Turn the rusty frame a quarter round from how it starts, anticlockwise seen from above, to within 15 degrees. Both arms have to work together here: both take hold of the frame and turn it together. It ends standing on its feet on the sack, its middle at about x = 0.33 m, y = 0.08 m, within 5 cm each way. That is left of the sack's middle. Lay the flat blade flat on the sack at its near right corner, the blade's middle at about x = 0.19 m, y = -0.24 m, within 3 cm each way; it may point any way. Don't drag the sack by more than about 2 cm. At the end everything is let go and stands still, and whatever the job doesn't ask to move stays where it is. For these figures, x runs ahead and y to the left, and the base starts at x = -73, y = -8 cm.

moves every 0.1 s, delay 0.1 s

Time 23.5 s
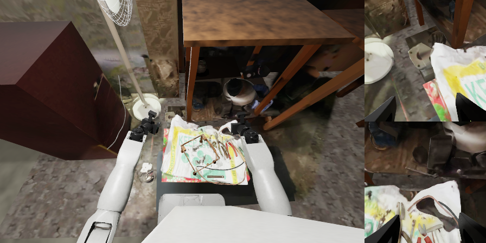C560 R586690359503564577599486508059e583651209 L455688361530562573588511454059e428647214 E500560

R489519490496495501500 L512518486497527503500
R489520489496495501500 L513514488498527504500
R488519489496495501500 L514514488498527504500
R487520487495495501500 L514516486498527504500
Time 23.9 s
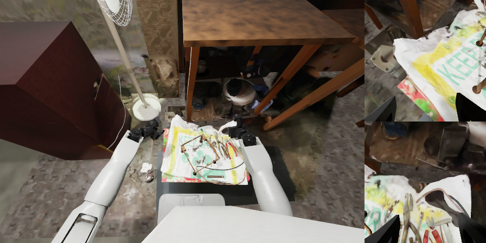C560 R582696355497568574598488515059e585650207 L464696353554566552562510423059e414641220 E500560

R488520487495495500500 L515516486498526505500
R487519487495495500500 L516516486498526505500
R488519487495495500500 L518515487498527505500
R487519487495495501500 L519514487499527505500
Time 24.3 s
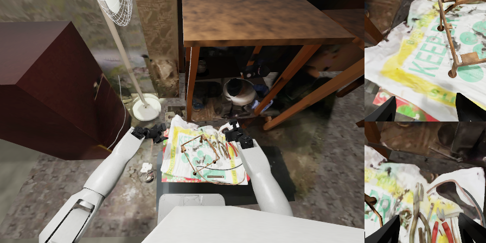C560 R577703351491572569597490523059e587650206 L472703345566571525528508404059e409637229 E500560

R487520486495495501500 L520514488499526505500
R487520486494495500500 L521514487500526506500
R486520485494495500500 L522515486500526506500
R486519486494495500500 L527514485500527505500
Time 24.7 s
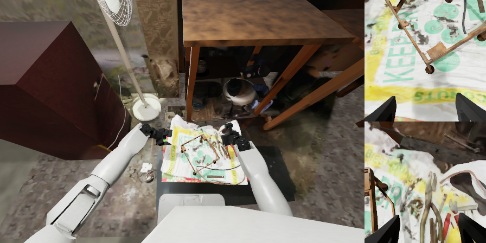C560 R571709346486576563595492530059e588649205 L479710337565576498489506401059e410635240 E500560

R486518486494495500500 L529515484501527505500
R486518486494495500500 L528515484502527506500
R486518487494495500500 L528515483502527506500
R486518486493495499500 L529515483502527506500
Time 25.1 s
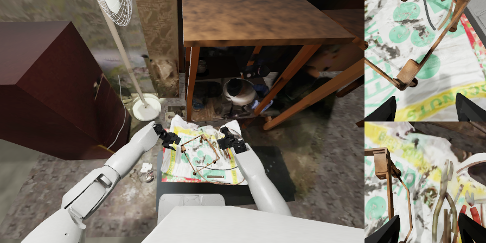C560 R565716340482581556593495537059e589649205 L489717328552581475452503412059e417635249 E500560

R486517487493495499500 L531514483503526505500
R487515489494495500500 L529513484503525504500
R488515490495496500500 L527513484503523504500
R491513492496497499500 L522511488503519504500
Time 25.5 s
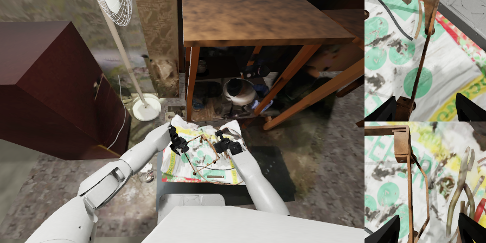C560 R559722335479586547590499543059e590649206 L500723319534586461424501435059e426636256 E500560

R491510493496497499500 L519508491503515503500
R493507496497498500500 L513506495502510502500
R497504498 L507504498502506501500
R500503500 L503502500
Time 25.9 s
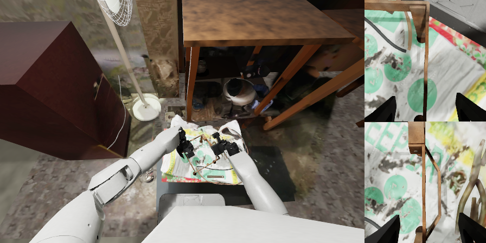C560 R556725332478588542589500546059e590649207 L506726314523588458413500451059e432637258 E500560

R500503499
R500502500
hold
hold
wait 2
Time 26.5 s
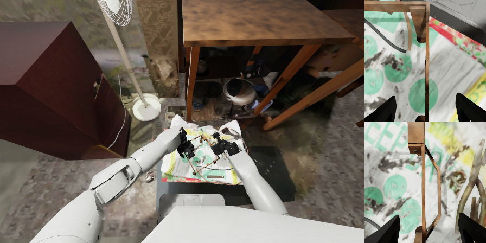C560 R556725332478588542589500546059e590649207 L507726314522588458412499452059e432637259 E500560

hold
L500502500
R500502500 L499502500
R500502500 L499502500
R500502500 L499502500
R500502500 L500502499
R500502500 L500502500
L500502500
L500503500
L500502500
L500502500
R500502500 L500502500
L500502500
L501502500
R499502500 L500502500
R500502500 L501502500
R500502500 L500502499
hold
R498507501 L499508500
R496512502 L498513502
R494519503500499500492 L497520503499500500492
R491522504500499500491 L499522504499500500492
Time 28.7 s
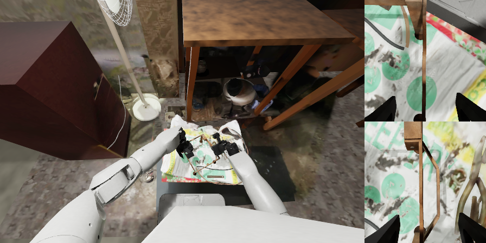C560 R556728332478589541589500546058e590649208 L505729315522588458412499452057e433637259 E500560

R493524504500499500485 L502523503500500500485
R496523504500500500491 L503523502500500500491
R498518503501500500486 L502519500500500500486
R499513502501500500491 L502514500500500500491
